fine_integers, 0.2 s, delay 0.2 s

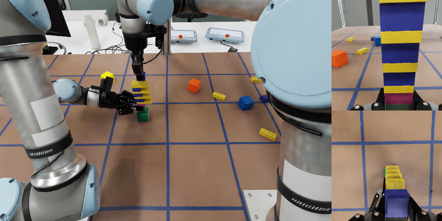R 460 100 241, 0 0 -100, -100 0 0, 32. L 459 110 80, 1 -96 -26, -100 -1 -1, 32. Camera -138 6 668, 69 0 -72, -1 -100 -1
46020,10007,24085,22223,-22184,-58,3161,45940,11006,8032,14076,-14015,10825,3209

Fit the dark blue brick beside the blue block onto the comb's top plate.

45966,12245,23444,22291,-22113,-37,0,45955,11007,8038,14076,-14017,10831,24
